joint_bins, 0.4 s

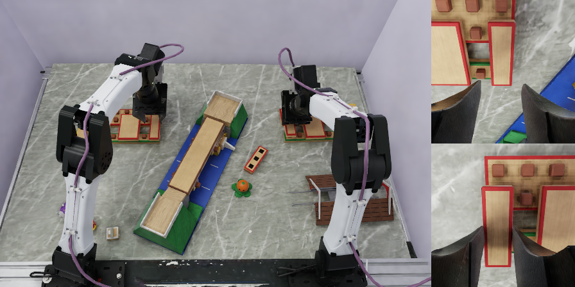R joints 5 115 80 -25 2 3, 463 -269 52, 52 1 -86, 2 -100 0, 31. L joints -19 130 115 -63 -3 -17, 452 161 82, 26 -2 -97, -1 -100 2, 46. Camera -189 9 974, 52 -4 -85, -2 -100 3

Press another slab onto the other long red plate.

128 128 123 132 128 128 2 128 128 128 128 128 128 135
